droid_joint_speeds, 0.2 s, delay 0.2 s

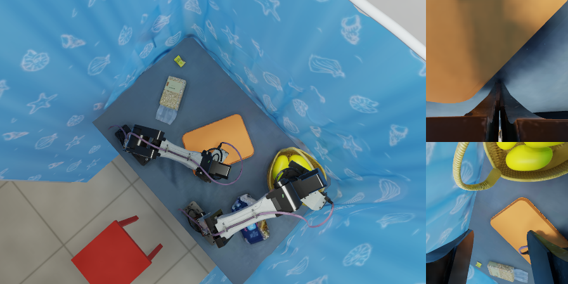R joints -15 101 123 -85 -2 60, 367 -290 312, 45 -8 -89, -86 -29 -41, 59. L joints -60 111 68 -41 4 -72, 136 -95 13, -1 -13 -99, 21 -97 12, 0. Camera 137 -149 1356, 10 11 -99, 74 -67 0

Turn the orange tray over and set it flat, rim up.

[0.00, 0.00, 0.00, 0.00, 0.00, 0.00, 0.30, 0.11, -0.16, -0.18, 0.00, 0.00, 0.03, 1.00]
